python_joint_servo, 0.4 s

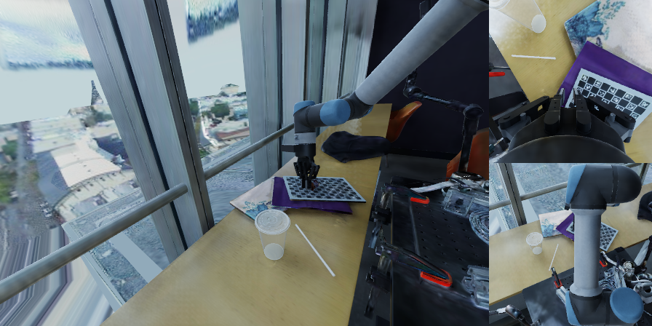R joints -206 -49 96 -124 -81 -83, 601 -99 102, -14 24 -96, 81 -53 -25, 20. Camera 393 509 481, 58 -71 -40, -79 -60 -10
arm.servo_j([-3.591, -0.852, 1.679, -2.162, -1.419, -1.443])
arm.gripper.move(0.020)

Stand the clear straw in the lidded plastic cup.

arm.servo_j([-3.529, -0.807, 1.621, -2.031, -1.394, -1.916])
